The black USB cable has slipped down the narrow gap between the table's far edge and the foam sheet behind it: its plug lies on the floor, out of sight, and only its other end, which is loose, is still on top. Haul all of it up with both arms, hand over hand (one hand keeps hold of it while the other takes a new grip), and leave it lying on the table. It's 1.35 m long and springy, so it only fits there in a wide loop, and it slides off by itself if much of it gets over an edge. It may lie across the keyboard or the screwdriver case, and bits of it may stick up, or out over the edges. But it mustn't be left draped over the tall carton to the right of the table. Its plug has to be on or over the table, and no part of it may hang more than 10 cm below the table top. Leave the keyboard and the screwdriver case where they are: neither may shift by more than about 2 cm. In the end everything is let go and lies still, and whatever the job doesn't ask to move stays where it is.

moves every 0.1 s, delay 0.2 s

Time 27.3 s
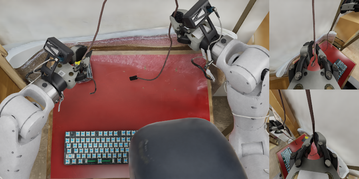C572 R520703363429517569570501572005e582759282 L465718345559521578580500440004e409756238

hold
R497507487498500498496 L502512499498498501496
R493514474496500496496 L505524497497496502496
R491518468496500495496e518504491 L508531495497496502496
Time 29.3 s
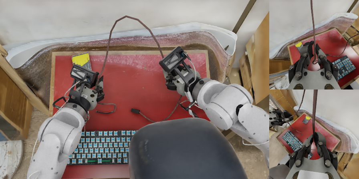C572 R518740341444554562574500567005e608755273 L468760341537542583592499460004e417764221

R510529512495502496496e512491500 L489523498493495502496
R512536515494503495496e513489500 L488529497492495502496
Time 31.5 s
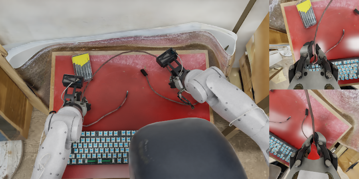C572 R531799355469586542580500560005e608753276 L447806337507580559599500487004e419766224

R501524500496501497496 L496516499494499500496
R500520500496500498496 L496512500495499500496
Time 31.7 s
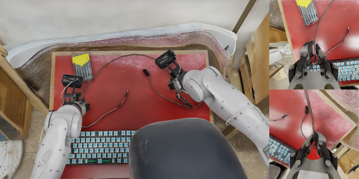C572 R531806355472588538580500560005e606754276 L445811337506583555599501488004e420766226

R501521501496500497496 L495513500495499501496
R501523500496501497496 L496515499495500501496
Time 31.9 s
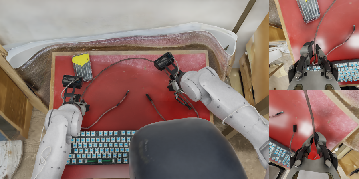C572 R531810355474590535580500560005e604755277 L445814336505585552599500489004e421766228

R500518499497500498496 L498512499496500500496
R500513500 L498508499497499500496
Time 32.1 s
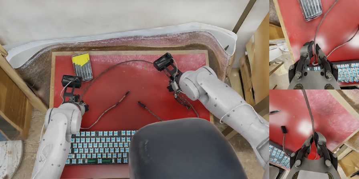C572 R532815355476591533580500559005e602755278 L444817336505587549599501489004e421766229

R501511501499500499496 L499507500497500500496
R501510500498500498496 L498507500
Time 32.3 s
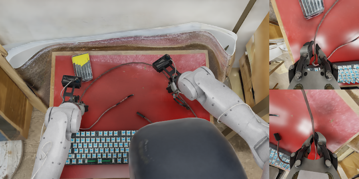C572 R532818354477592531580500559005e601756278 L443819336504588546599501490004e421766230

R501509500 L498506500498500500496
R500508500 L499506499
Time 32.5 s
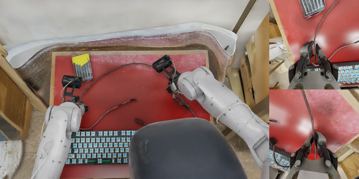C572 R532820355478593530580500559005e600756278 L443821336504589545599501489004e422766231

R500508500499501499496 L500505499498499500496
R500509499498500499496e497497504 L500506499497499500496
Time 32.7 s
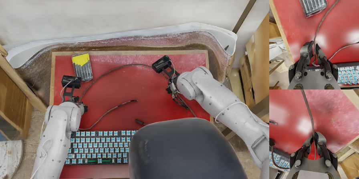C572 R532821355479593530580500559005e599756279 L442822336504590544599501490004e422766231

R500507499e499497504 L499504500e495497505
R502503501 Le494497503
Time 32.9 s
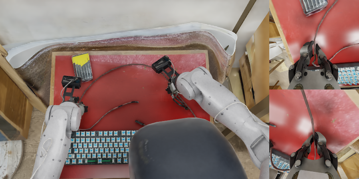C572 R532823354479593529581500559005e598756279 L442823336504590543599501490004e422766232

R502501501
R502501501
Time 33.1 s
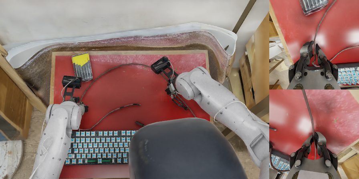C572 R532824354479594528580500560005e598756280 L442824336504591542600500490004e421766233

R502501500
hold
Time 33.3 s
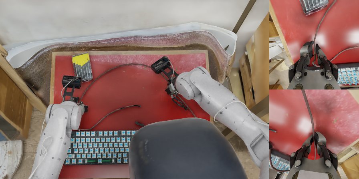C572 R532824354479594528580500560005e598756280 L442824336504591542600501490004e421765233

hold
hold
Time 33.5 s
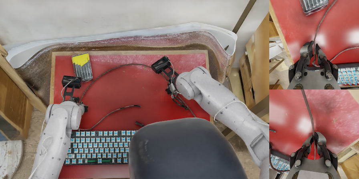C572 R532824355479594528580500560005e598755280 L442824336504591541600501490004e421765233

hold
hold
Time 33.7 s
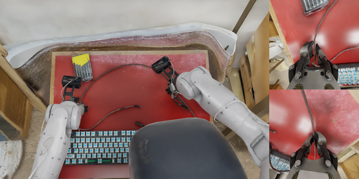C572 R532824355479594528580500559005e598755280 L442824336504591541600501490004e421765233

hold
R500501500500500500530 L501500500500500500530
R500500500500500500530 L501500500500500500530
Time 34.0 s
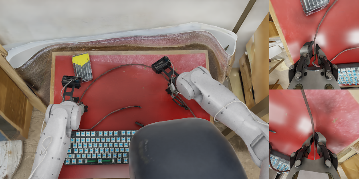C572 R532824355479594528580500559005e598755280 L442824336504591541600501490004e421765233

R500500500500500500522 L500500500500500500523
R500500500500500500505 L500500500500500500506
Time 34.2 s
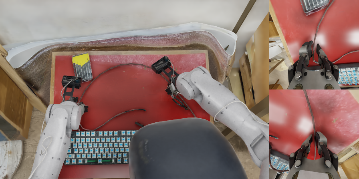C572 R532824355479594528580500559020e598755280 L442824336504591541600501490019e421765233

hold
hold
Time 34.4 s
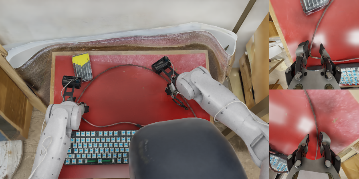C572 R532824355479594528580500559032e598755280 L442824336504591541600501490033e421765233

hold
R500487499500500500505 L500487499500500500505
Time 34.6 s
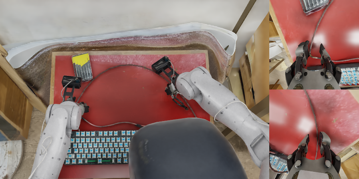C572 R532824355479594528580500559033e598755280 L442824336504591541600501490033e421765233

R500475498500500500505 L500474497500500500505
R504456497503502501513 L496456500503501499513
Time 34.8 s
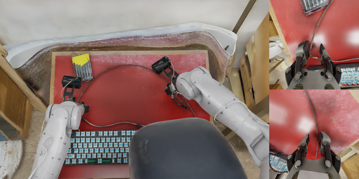C572 R532823354480594528580500559034e599755280 L442823335504591541600500490034e421765233

R510447495505504503510 L493446503506501499511
R521450492510507505518 L484445511512502499523
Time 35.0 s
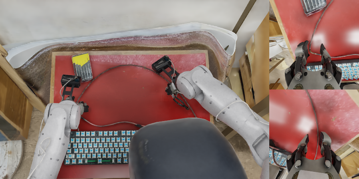C572 R533818353480594528581500559039e601754280 L442817335504591541599500490039e419764233

R530458489513510506513 L479450517516503498518e476486490
R535468486514510506518 L473457519517503498526e476486487
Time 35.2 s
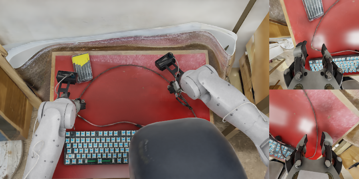C572 R535807352478592533583500556048e606752278 L440806336506588547599500489050e416763232

R535472486514510507512 L472459520517503499518
R528481488510508505517 L483478511510501499510
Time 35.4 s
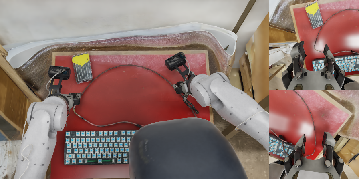C572 R541799350477587543587499549060e615751272 L436795340509582557599499486065e412760230

R519489491506505502512 L493494502
R511492494504503502507 L501502498
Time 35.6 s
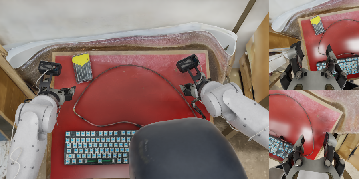C572 R547793348476581553590499543070e622749265 L431788344510575565599500484078e409758228

R508493496503502502500
R507494498502502501500
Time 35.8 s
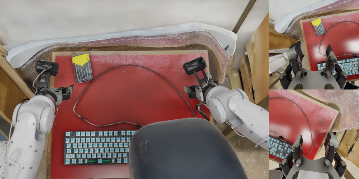C572 R550791346476579557592499540078e626747261 L430787345510574566599500485079e408758227

R506494498502502501500
R506494498503502501500
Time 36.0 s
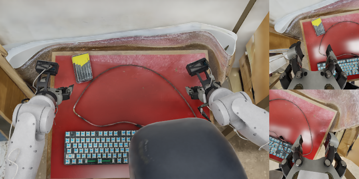C572 R552790345476578558592499539079e628747259 L430787345510574566599500485079e408758227

R506495498503502501500
R505495498502502502500
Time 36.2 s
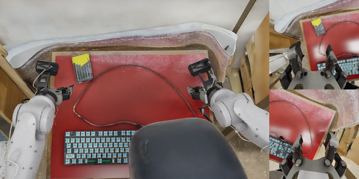C572 R553789345476576560593499538079e629746258 L431787344510574566599500484079e408758227

R503496499
R502498500
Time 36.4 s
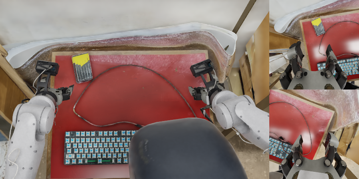C572 R554789345476575562593500536079e630745256 L431787344511574566599500484079e408758227

hold
hold
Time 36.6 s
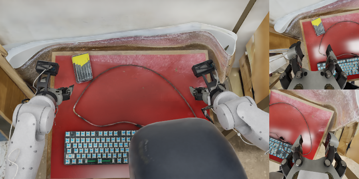C572 R554788344476575562593500536079e630745255 L431787344511574566599500484079e408758227

hold
hold
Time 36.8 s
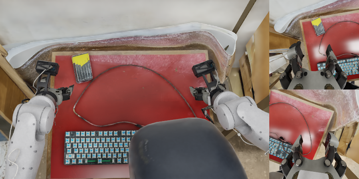C572 R555788344476575562593500536079e630745255 L431787344511574566599500484079e408758227

hold
hold
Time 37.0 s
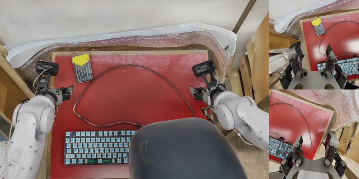C572 R555788344476575562593500536079e630745255 L431787344511574566599500484079e408758227

hold
hold
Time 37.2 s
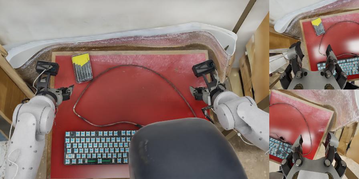C572 R555788344476575562593500536079e630745255 L431787344511574566599500484079e408758227

hold
hold
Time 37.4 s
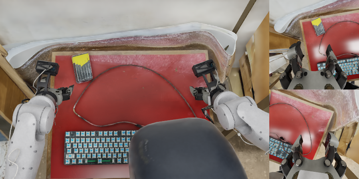C572 R555788345476575562593500536079e630745255 L431787344511574566599500484079e408758227

hold
hold
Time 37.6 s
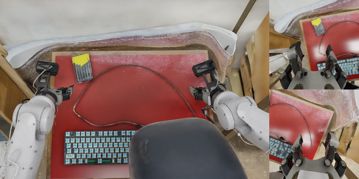C572 R555788345476575562593500536079e630745255 L431787344511574566599500484079e408758227

hold
hold
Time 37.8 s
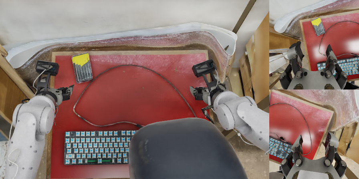C572 R555788345476575562593500536079e630745255 L431787344511574566599500484079e408758227

done
